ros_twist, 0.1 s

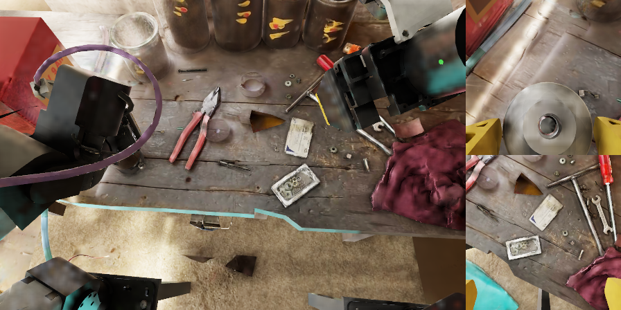R 259 -119 281, 37 20 -91, 48 -88 0, 84. L 256 256 134, 58 34 -74, 50 -87 -1, 57. Camera 54 3 547, 39 8 -92, 9 -100 -5

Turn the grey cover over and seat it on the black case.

right_twist: {linear: {x: 0.000, y: 0.000, z: 0.000}, angular: {x: 0.00, y: 0.00, z: 0.00}}
right_gripper: {position: 0.085}
left_twist: {linear: {x: -0.004, y: -0.004, z: -0.015}, angular: {x: 0.01, y: 0.03, z: 0.00}}
left_gripper: {position: 0.047}
